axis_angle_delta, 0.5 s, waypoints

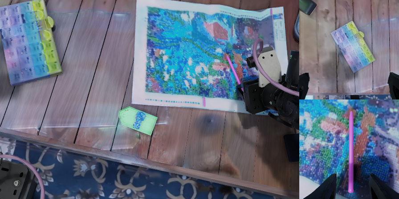R 331 -219 35, 48 31 -82, 51 -86 -2, 37. L 276 353 317, 45 -1 -89, 1 -100 2, 90. Camera -5 5 717, 34 0 -94, 21 -97 8

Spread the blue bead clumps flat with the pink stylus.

right position: 3.2 1.7 -0.8; rotation: 0.45 -0.89 -0.06 13.9; gripper: 3.6
